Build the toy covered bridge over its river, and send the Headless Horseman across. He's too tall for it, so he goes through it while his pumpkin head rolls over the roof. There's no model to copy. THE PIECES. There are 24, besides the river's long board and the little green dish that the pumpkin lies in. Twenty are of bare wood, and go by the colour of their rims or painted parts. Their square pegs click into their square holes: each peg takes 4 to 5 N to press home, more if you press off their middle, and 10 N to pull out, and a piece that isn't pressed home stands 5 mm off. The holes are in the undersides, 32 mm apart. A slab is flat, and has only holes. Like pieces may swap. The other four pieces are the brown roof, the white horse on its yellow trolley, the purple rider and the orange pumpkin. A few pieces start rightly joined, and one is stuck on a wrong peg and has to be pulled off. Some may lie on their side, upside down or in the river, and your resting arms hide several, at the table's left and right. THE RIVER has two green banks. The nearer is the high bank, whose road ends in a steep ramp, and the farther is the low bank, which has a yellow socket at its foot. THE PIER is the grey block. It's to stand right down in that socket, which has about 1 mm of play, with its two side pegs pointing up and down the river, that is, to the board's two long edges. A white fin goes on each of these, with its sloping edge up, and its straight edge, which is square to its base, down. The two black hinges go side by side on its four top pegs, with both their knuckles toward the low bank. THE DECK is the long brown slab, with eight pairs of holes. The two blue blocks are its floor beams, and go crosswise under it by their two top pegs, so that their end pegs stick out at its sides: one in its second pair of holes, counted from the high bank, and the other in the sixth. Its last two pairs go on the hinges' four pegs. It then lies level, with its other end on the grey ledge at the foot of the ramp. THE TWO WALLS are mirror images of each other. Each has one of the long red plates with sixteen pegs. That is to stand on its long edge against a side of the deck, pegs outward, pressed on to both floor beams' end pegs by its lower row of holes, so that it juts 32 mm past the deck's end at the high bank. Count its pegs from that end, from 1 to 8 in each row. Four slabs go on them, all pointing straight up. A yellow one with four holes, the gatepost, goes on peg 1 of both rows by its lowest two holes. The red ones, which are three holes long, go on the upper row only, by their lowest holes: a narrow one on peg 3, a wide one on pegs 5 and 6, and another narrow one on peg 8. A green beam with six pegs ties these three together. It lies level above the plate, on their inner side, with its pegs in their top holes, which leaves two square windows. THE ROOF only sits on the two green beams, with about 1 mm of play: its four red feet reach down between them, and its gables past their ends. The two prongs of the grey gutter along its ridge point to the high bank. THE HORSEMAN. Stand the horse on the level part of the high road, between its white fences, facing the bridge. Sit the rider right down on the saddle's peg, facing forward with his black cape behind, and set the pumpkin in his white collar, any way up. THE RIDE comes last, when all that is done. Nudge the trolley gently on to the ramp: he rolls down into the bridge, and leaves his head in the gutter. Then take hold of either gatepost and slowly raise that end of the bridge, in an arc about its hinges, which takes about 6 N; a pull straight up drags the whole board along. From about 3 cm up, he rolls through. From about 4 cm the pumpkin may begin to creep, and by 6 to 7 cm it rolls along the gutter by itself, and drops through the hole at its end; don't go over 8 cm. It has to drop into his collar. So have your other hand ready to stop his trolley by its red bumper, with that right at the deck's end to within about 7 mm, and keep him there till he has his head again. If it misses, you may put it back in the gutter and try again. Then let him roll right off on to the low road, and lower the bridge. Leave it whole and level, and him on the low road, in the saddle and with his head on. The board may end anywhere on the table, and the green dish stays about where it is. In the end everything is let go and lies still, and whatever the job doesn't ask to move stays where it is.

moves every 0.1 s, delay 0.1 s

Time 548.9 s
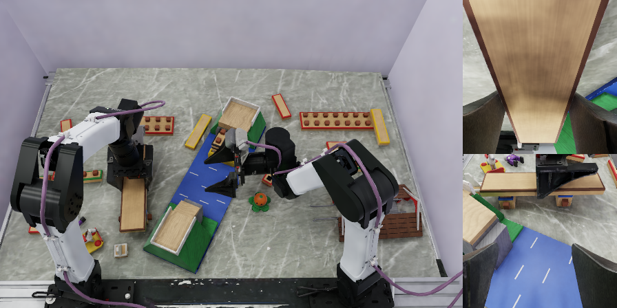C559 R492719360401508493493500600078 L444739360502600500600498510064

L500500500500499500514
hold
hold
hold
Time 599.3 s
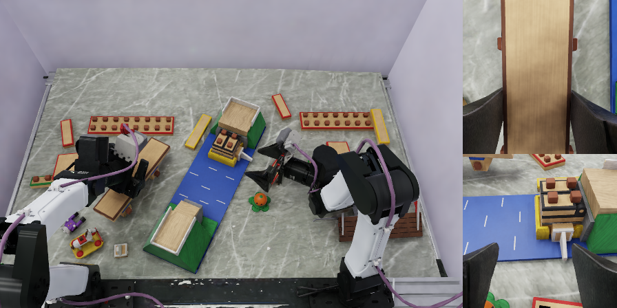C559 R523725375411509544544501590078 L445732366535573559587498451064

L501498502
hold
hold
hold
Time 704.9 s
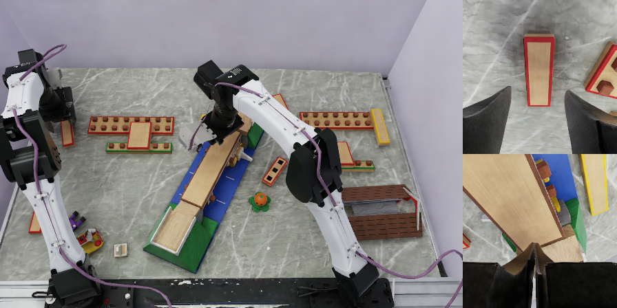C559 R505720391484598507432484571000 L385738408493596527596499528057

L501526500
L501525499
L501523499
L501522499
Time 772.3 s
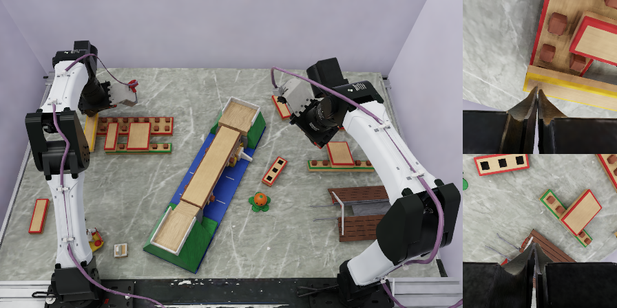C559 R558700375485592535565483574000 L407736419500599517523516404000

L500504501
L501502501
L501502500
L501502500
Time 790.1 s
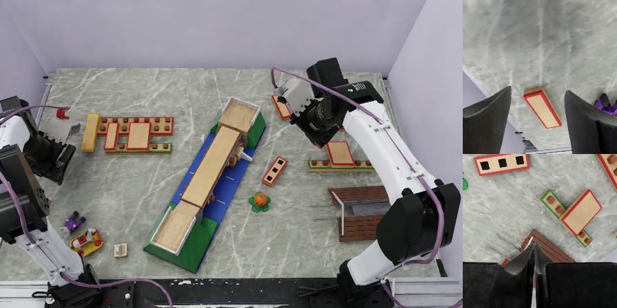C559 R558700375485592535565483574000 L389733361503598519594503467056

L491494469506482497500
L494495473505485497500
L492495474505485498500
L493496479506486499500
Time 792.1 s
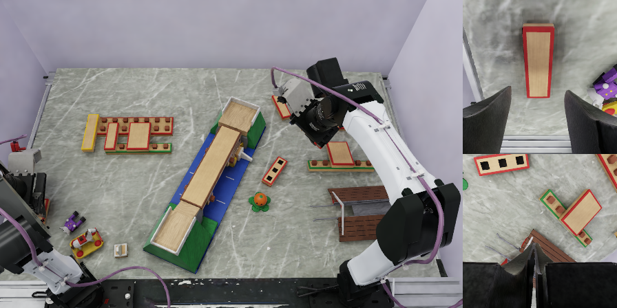C559 R558700375485592535565483574000 L382736340502597524600497503056

L500498502
hold
hold
hold
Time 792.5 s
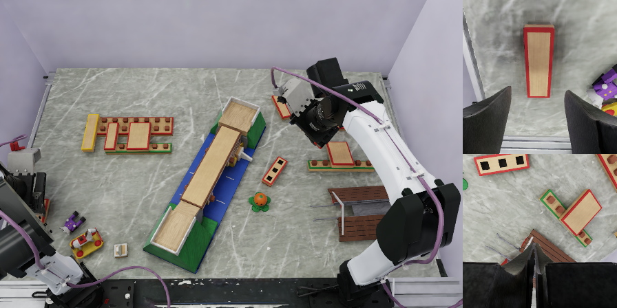C559 R558700375485592535565483574000 L382736340500597526600499503056

hold
hold
L502507501
L502513502
L502513502
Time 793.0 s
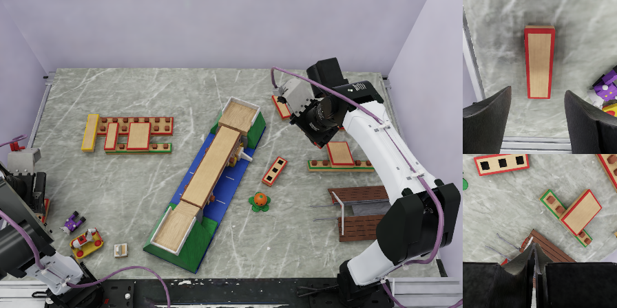C559 R558700375485592535565483574000 L382737340500597526600499503056

L501514503499501499500
L500515505
L501517504
L502514503
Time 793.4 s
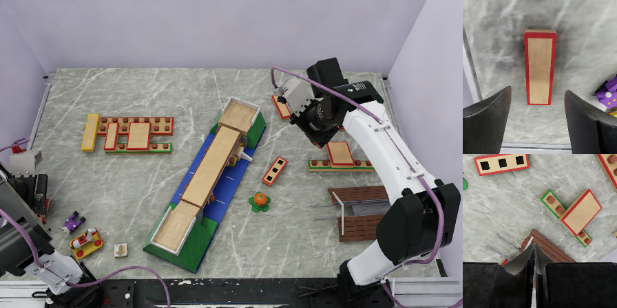C559 R558700375485592535565483574000 L382740341500596526600499504056

L503513503
L502512504
L503514504
L503515503
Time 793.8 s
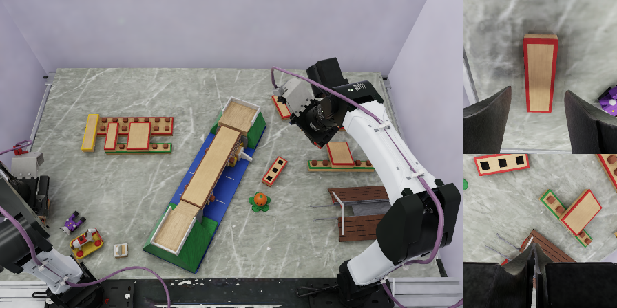C559 R558700375485592535565483574000 L382742341500596527600499504056

L503513503
L503510503
L503507502
L503506502
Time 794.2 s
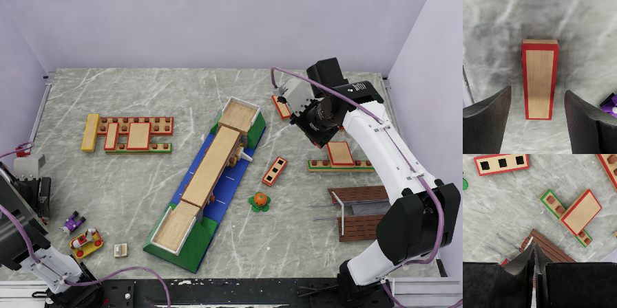C559 R558700375485592535565483574000 L382744342500596527600499504056

L503506501
L504506501
L503505500
L502503500
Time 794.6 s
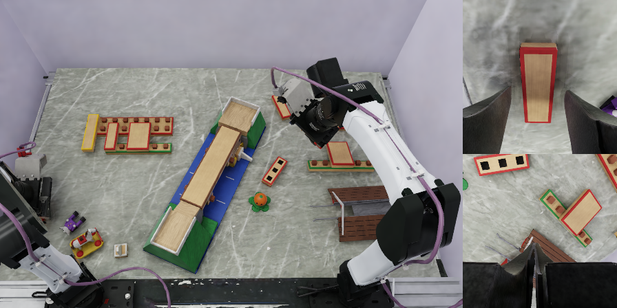C559 R558700375485592535565483574000 L383745342501597526600498503056

hold
hold
hold
L500500500500500500460
L500500500500500500460
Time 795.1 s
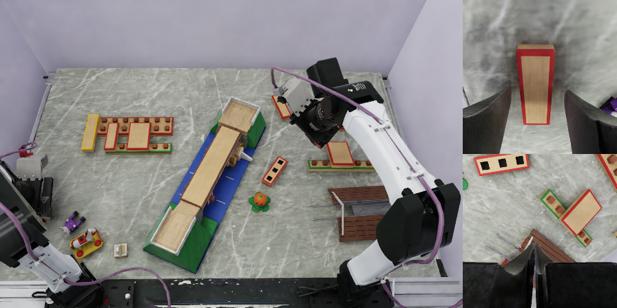C559 R558700375485592535565483574000 L383746342501597526600498503045

L500500500500500500460
L500500500500500500469
L500500500500500500469
L500500500500500500469
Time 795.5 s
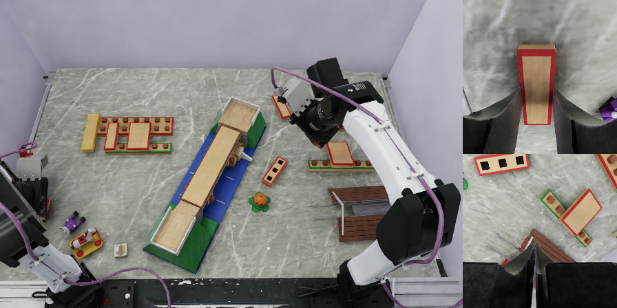C559 R558700375485592535565483574000 L383746342501597525600498503031

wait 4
L503487497498499498490
L506474495496497497490
L508470510497497497490
L508468527498497500490
L507471539500496502490
L504481527499496501490
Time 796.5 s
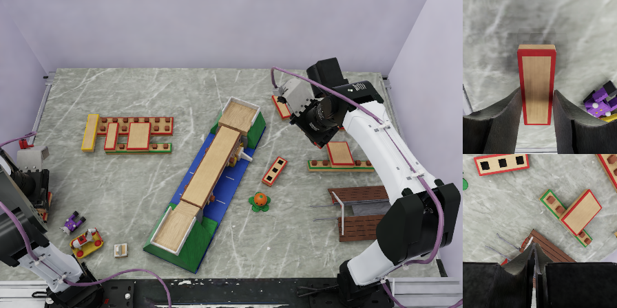C559 R558700375485592535565483574000 L386738349503597525600496502031

L506488524497495500490
L508490524496495501490
L512488535497497502490
L509488530499497502490
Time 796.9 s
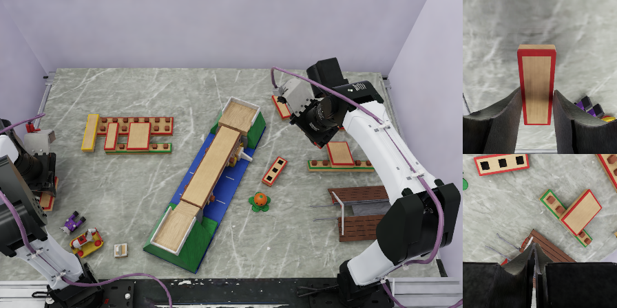C559 R558700375485592535565483574000 L390737358504597522600495504031

L510488528499496502490
L512489527498496502490
L517488534498497502490
L513490527499498502490
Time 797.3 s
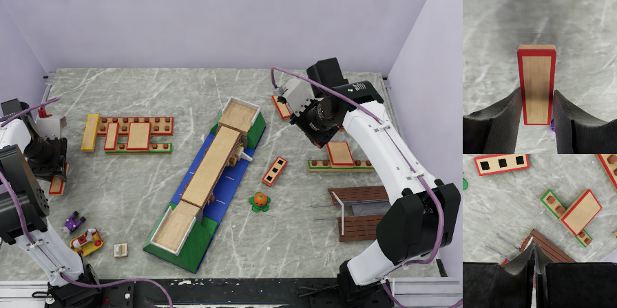C559 R558700375485592535565483574000 L395735368504598522600495504031

L514490525499497502490
L516490523499496503490
L521489531499496503490
L517490525500497503490
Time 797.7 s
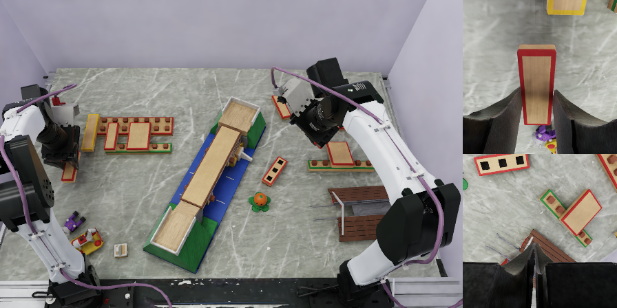C559 R558700375485592535565483574000 L402734377503598521600496503031

L518491523500497503490
L519492522500496503490
L525491528500496503490
L520492523500497502490
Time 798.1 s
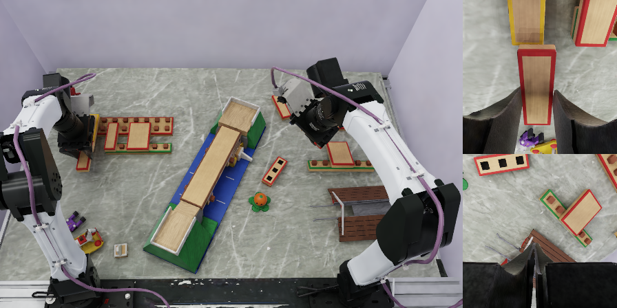C559 R558700375485592535565483574000 L411734385503598521600496503031

L521492520500497502490
L521492518500496503490
L527492523501496503490
L523492519501498503490
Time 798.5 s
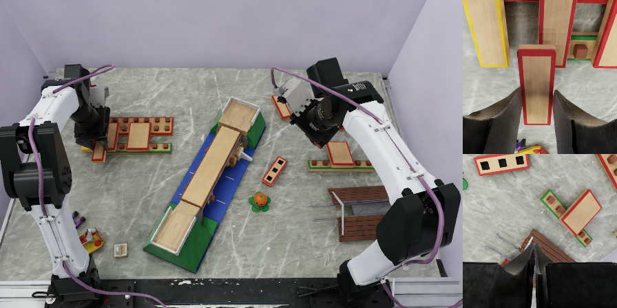C559 R558700375485592535565483574000 L420733391503598521600496504031

L525493517501498503490
L524493516501496503490
L529493519501496503490
L524493516501497503490
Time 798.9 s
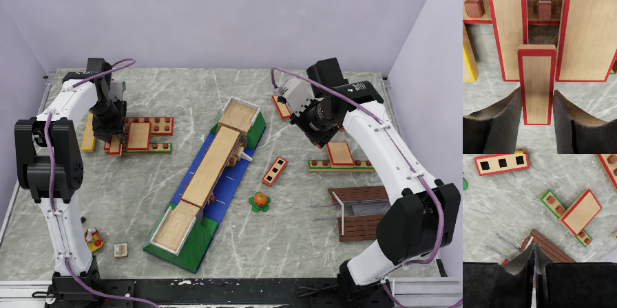C559 R558700375485592535565483574000 L430733396503598522600496503031

L525493514501497503490
L525494512502496503490
L531494515502496503490
L524494512502497503490
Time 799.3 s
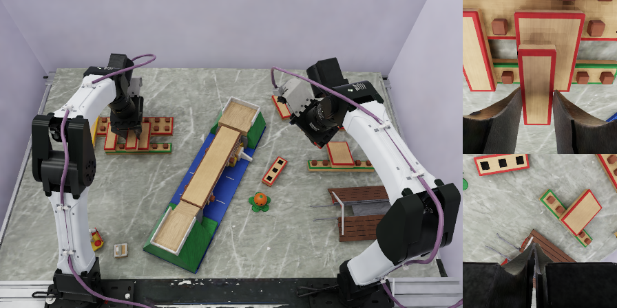C559 R558700375485592535565483574000 L441734400503598522600496503031

L527494512503498503490
L523494510503497503490
L523493512504497503490
L523493512504498502490
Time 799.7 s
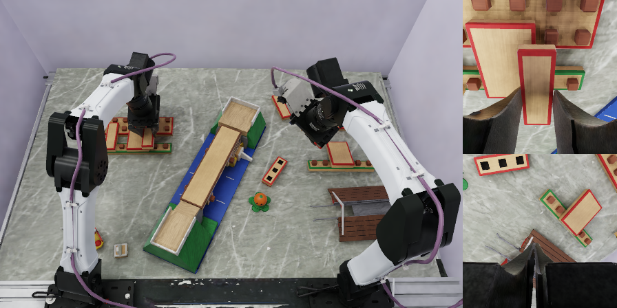C559 R558700375485592535565483574000 L452734402503597523600496503031

L516493510503498502490
L509496508503498503490
L504499507502498503490
L503501506502499503490
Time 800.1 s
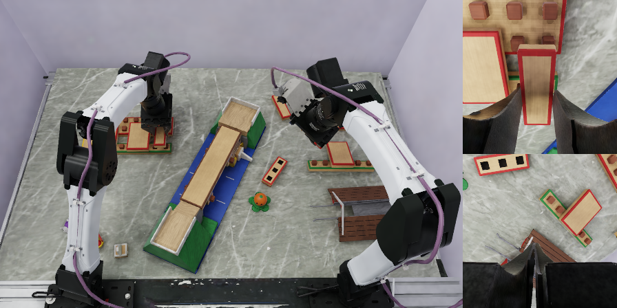C559 R558700375485592535565483574000 L458735403504597524600496502031

L503501507503499503490
L503499508503499503490
L503498509504499503490
L503499510504500503490
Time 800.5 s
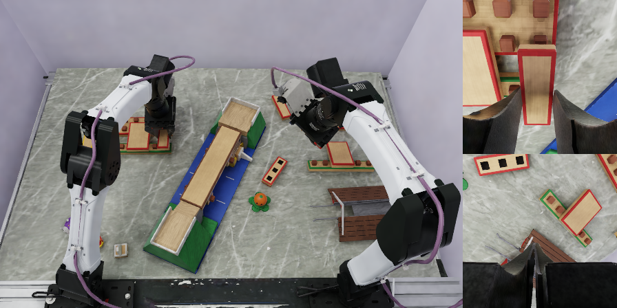C559 R558700375485592535565483574000 L460737402503597522600496501031

L503499511504500502490
L501496511505499502490
L499494511505499502490
L498493511505499502490
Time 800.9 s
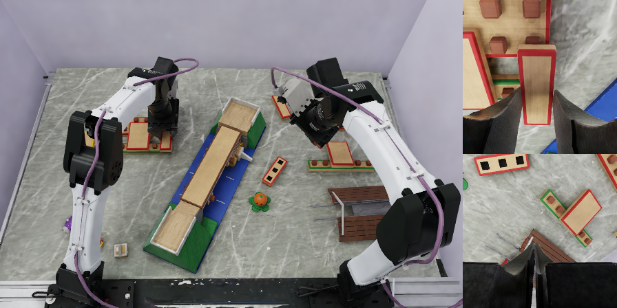C559 R558700375485592535565483574000 L462739403503597522600496501031

L497493510504499502490
L497494510504499502490
L496493510504499502490
L497494509504499502490
L497495507503499502490
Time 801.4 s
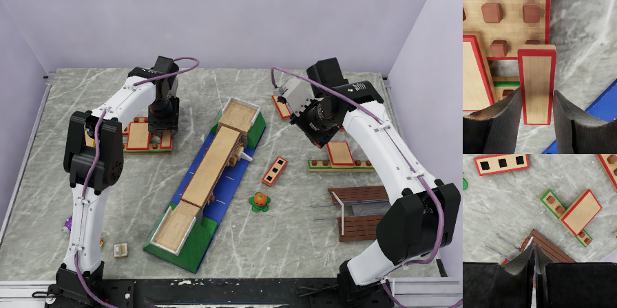C559 R558700375485592535565483574000 L461738404502597524600497501031

L498497504
L499498502
hold
hold
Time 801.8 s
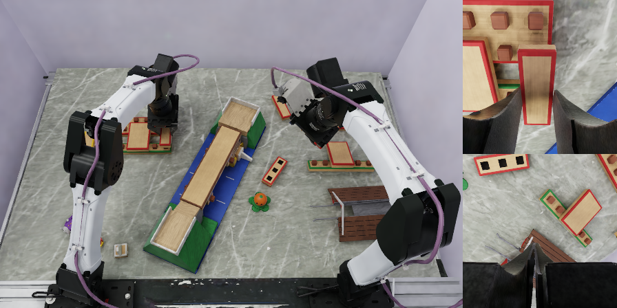C559 R558700375485592535565483574000 L461737405501597526600499502031

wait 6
L500502499
L499504499
L498505499
L496505500
L496505500
L496505499
L496505499
L496505499
L496505499
L496505499
L496505498
L497505498
L499503498
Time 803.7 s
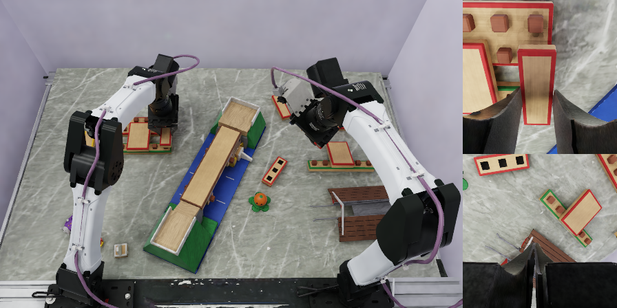C559 R558700375485592535565483574000 L461738405501597526600499502031

hold
hold
hold
L499500500
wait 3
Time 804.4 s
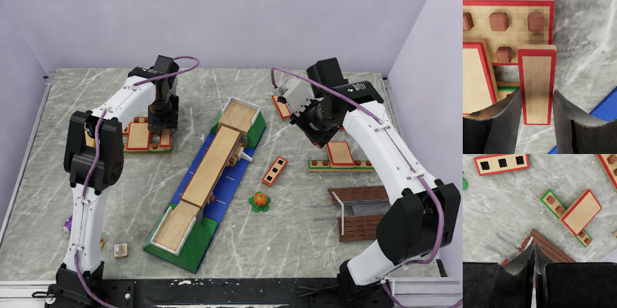C559 R558700375485592535565483574000 L461738405501597526600499501031

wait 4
L500502500
L499503500
L500504500
L499504500
L500504500
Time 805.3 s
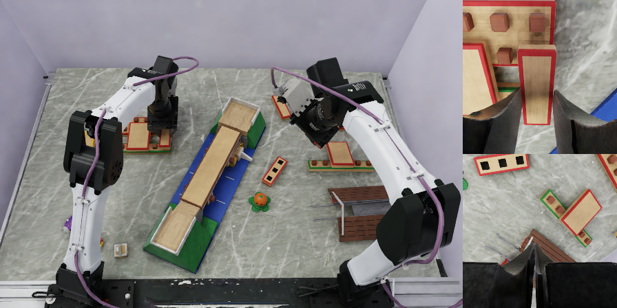C559 R558700375485592535565483574000 L460739405501597526600499501031

L500504500
L500504500
L500504500
L500504500
